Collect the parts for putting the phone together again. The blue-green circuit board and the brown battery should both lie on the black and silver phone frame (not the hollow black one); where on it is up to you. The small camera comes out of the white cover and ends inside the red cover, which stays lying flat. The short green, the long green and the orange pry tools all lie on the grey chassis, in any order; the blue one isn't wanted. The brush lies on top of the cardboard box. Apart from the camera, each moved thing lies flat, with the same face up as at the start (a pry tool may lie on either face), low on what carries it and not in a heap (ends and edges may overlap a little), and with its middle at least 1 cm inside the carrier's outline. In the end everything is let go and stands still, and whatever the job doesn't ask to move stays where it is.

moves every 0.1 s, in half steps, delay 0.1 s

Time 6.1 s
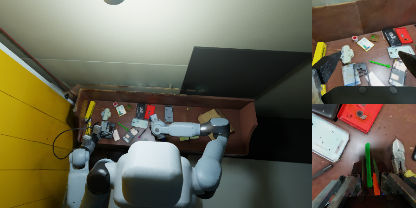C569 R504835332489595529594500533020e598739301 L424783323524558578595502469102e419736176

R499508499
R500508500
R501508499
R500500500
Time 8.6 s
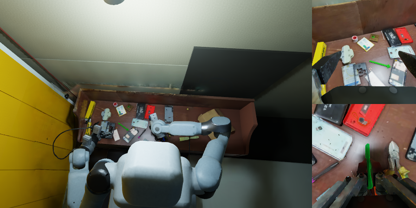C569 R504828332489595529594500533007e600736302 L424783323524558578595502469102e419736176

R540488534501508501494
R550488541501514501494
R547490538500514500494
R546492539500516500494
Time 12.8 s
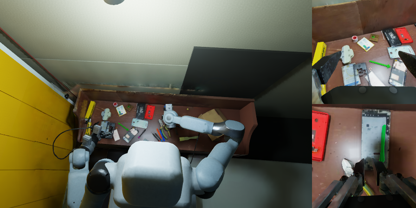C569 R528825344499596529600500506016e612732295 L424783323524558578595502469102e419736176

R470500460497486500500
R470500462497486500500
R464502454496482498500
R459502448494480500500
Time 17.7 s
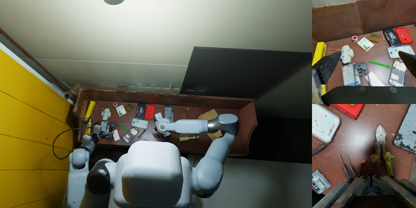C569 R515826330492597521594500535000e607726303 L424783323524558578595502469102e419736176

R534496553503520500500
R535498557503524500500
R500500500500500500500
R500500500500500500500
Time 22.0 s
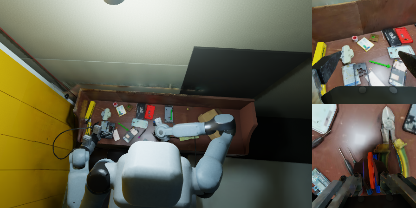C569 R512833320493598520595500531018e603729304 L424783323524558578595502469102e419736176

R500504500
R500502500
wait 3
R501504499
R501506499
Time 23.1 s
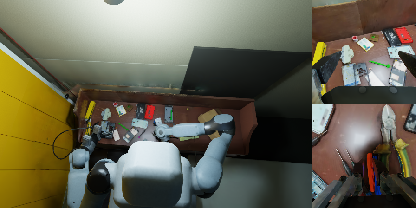C569 R513835320493598520595500531018e603730304 L424783323524558578595502469102e419736176

R499506499
R499506499
R500500500
R500500500
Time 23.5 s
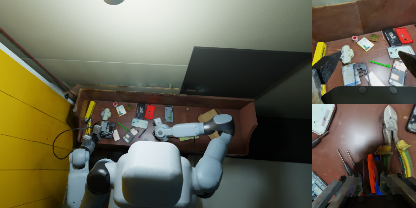C569 R512835320493598521595500531018e602730304 L424783323524558578595502469102e419736176

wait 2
R500500500500500500482
R500500500500500500482
R500500500500500500491
R500500500500500500493
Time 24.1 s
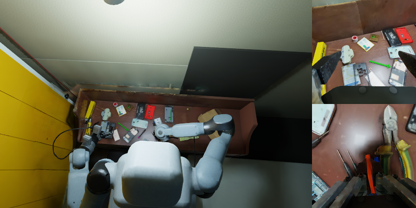C569 R512835320493598521595500531008e602730304 L424783323524558578595502469102e419736176

R500500500500500500493
R500500500500500500493
R499490499
R496478498
R496460501
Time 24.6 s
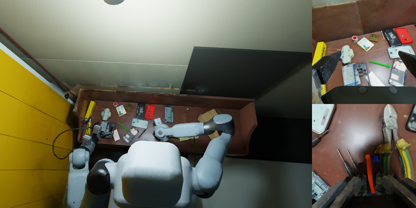C569 R512835320494598520595500531008e602730304 L424783323524558578595502469102e419736176

R497448506
R498466504
R498488504
hold
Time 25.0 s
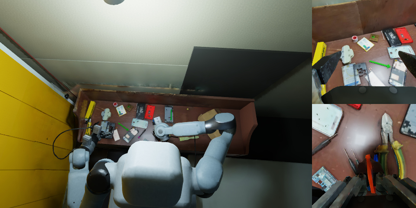C569 R511828320493598521595500531008e603727305 L424783323524558578595502469102e419736176

hold
R510494513
R516490526
R526488547503508500493
R532488563503516500493
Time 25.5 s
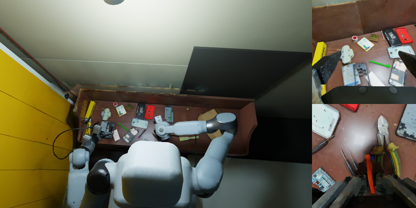C569 R514827324494598521596500530008e605725305 L424783323524558578595502469102e419736176

R532490560503516500493
R531494562504518502493
R535498563503522500493
R538498569503524500493
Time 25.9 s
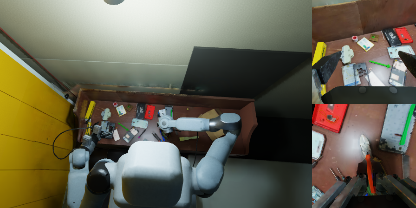C569 R520826334496597522598500519008e608723304 L424783323524558578595502469102e419736176

R524496546503514500493
R526498545503514500493
R530498555503520500493
R539498570504526502493
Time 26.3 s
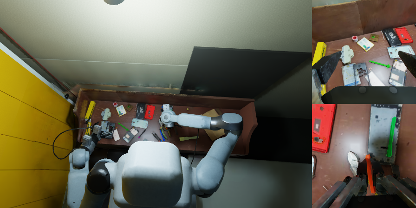C569 R526826344499597524600500506008e609723303 L424783323524558578595502469102e419736176

R524498546503516500493e504508493
R524506543503514500493e500512494
R526514547503518500493
R522510537501512499493
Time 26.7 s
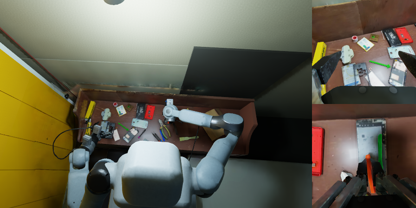C569 R532827354502597526600500493008e609724302 L424783323524558578595502469102e419736176

R509518519500504500493
R504532513
R505534509
R506528503
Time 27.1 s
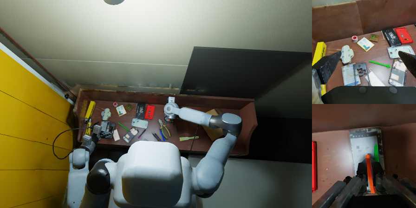C569 R534831359503596526599500489008e608725302 L424783323524558578595502469102e419736176

R503516500
R501510499e499514493
R500506500500502500514e500512494
R500504497500502500508
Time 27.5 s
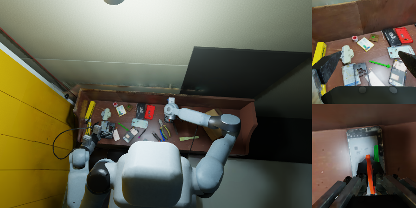C569 R534834359503596526599500489008e607727302 L424783323524558578595502469102e419736176

R500502500500500500505
hold
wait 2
R501490499
R501480499
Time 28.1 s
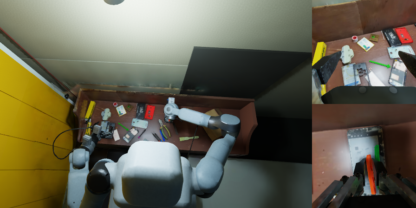C569 R534834359503596526599500489015e607727302 L424783323524558578595502469102e419736176

R500466500
R496454504
R496468507
R496484507
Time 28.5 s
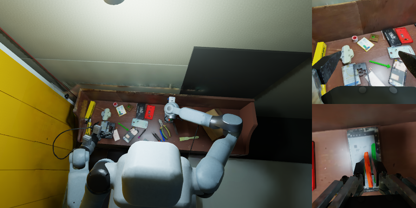C569 R535829358503597526599499489015e609725302 L424783323524558578595502469102e419736176

R497494503
R499496501
R499496501
R499496501
R499496501
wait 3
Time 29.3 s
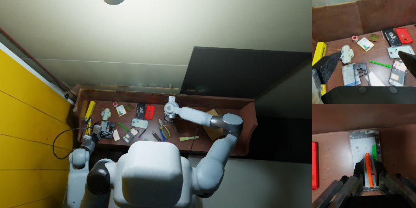C569 R534827359503596526599500489015e609725302 L424783323524558578595502469102e419736176

hold
R506496489500500500525
R513494479500498500525
R521492467500488500517
R525492457500480500505
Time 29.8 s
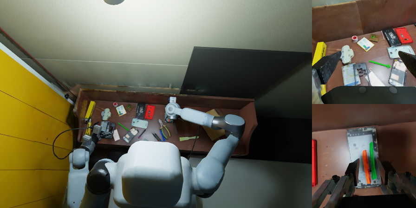C569 R536826356502596526600500491037e612724300 L424783323524558578595502469102e419736176

R524496455501472499500
R518500458503466500500
R517502459501462501500
R521502461500462500500
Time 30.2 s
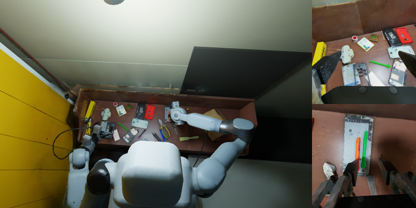C569 R541825349496596528599500513039e620720293 L424783323524558578595502469102e419736176

R521500461500464500500
R521502461500464500500
R521502461500464500500
R521502461500464500500
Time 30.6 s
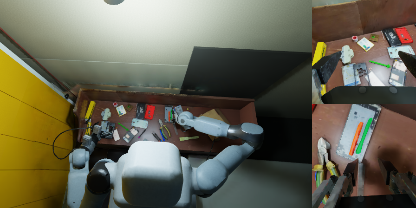C569 R546825341488596527590500543039e628713285 L424783323524558578595502469102e419736176

R521502461501464501500e523454481
R521502461501464501500e519448485
R525502462500464500500
R525502462499464499500
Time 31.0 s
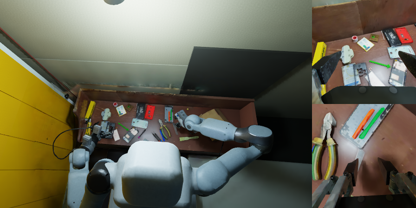C569 R549825335480595524577500563039e632706281 L424783323524558578595502469102e419736176

R524502464500464500500
R522502462499464501500e510456490
R524504461499464501500e506454494
R528502465500464500500
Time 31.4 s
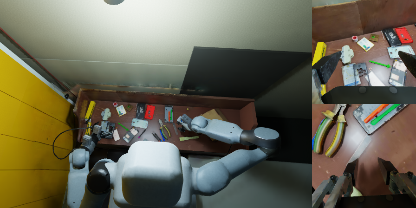C569 R553825326473595517554500584039e636699276 L424783323524558578595502469102e419736176

R528502465500464500500
R526502467500464500500
R525502465500466500500
R525502465500466500500
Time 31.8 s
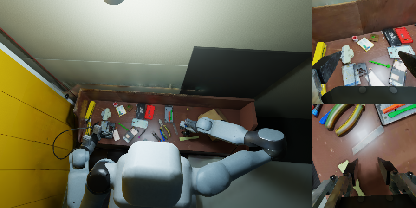C569 R557825320469594511532500595039e637694274 L424783323524558578595502469102e419736176

R525502465499464501500
R525502465499464501500
R526504467500466500500
R523506469500472500500
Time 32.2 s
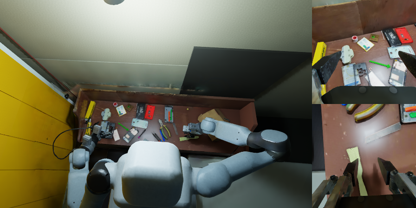C569 R561825313466594502505500600039e638690272 L424783323524558578595502469102e419736176

R517506481499482501500
R512510486499490501500
R512514489500492500500
R509516486499492499500
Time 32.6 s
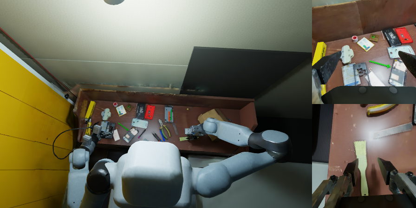C569 R564826310465594498492499600039e638689271 L424783323524558578595502469102e419736176

R507514487499494499500
R504510490
R506512492
R504514493
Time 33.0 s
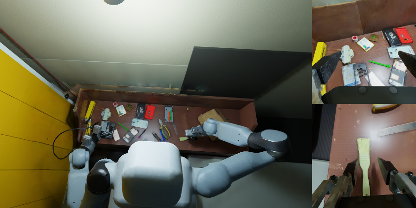C569 R564828308465594497489499599039e638690272 L424783323524558578595502469102e419736176

R504514493
R503510494
R503506497
R503502497
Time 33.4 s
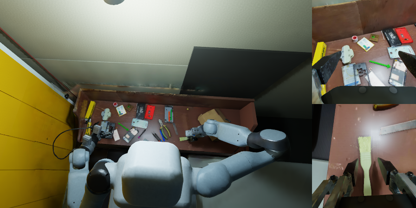C569 R565830308465594497489499599039e637691273 L424783323524558578595502469102e419736176

hold
R500502497
R500502497
R503512494
R503520492
R504526493
R503526497
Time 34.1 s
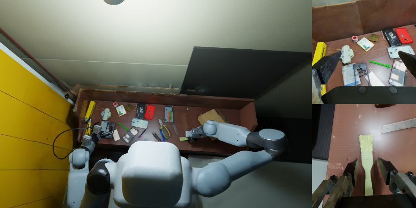C569 R565833307465594497489500599039e637692274 L424783323524558578595502469102e419736176

R501520499
R500514500
R500506500500500500473
R500500500
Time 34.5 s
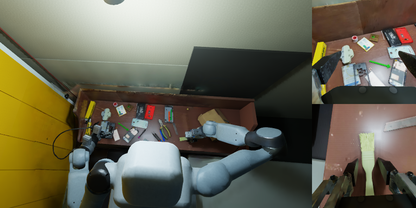C569 R565835306465594496489499599035e636693275 L424783323524558578595502469102e419736176

R500500500500500500509
R500500497500500500517
R500500500500500500513
hold
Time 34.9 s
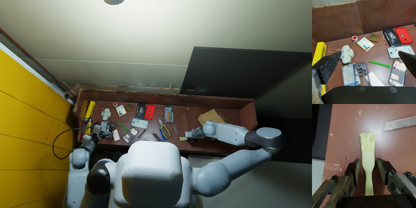C569 R565835307465594497489499599037e636693276 L424783323524558578595502469102e419736176

hold
hold
R500500500500500500474
R500500500500500500474
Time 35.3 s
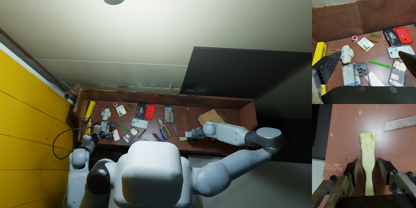C569 R565835307465594497489499599035e636693276 L424783323524558578595502469102e419736176

R500500500500500500482
R500500500500500500490
R500500500500500500490
R500500500500500500490
R500486500
R500470500
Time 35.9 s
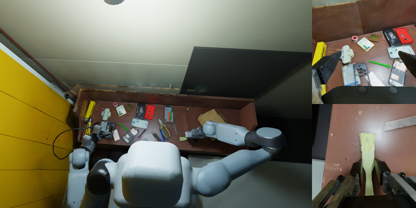C569 R565834306465594496489500599024e637692274 L424783323524558578595502469102e419736176

R499450501
R499438501
R497460503
R497486503e506502483
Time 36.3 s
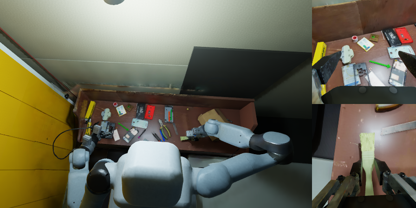C569 R566826307465594496489500599024e639689269 L424783323524558578595502469102e419736176

Re503506492
hold
hold
R507490504
